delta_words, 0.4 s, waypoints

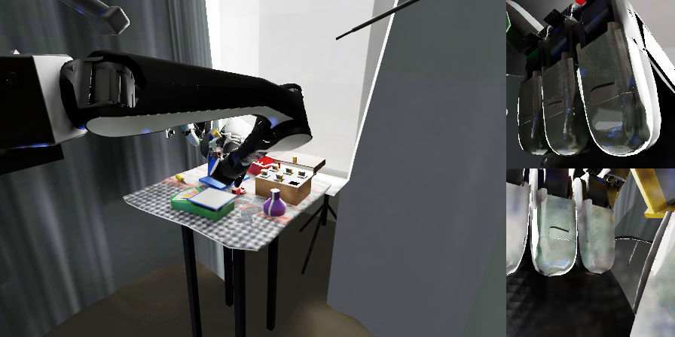R -115 254 913, -82 -18 54, -54 53 -65, 30, tips 52 101 66, 58 49 73, 21 78 1, 33 77 -15, 45 76 -30. L -182 286 972, 49 56 -67, 70 21 68, 13, tips 28 -99 67, 31 -62 74, 12 -85 1, 27 -83 -11, 43 -81 -24. Camera 416, 0 37 93, 100 0 0

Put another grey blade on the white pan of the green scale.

R right 40 up 7 near 27 tipnear 4 cw 7 tipright 5 close 2t500500500i500500500 L right 1 near 2 tipaway 1 ccw 1 close 13t500499500i500500500
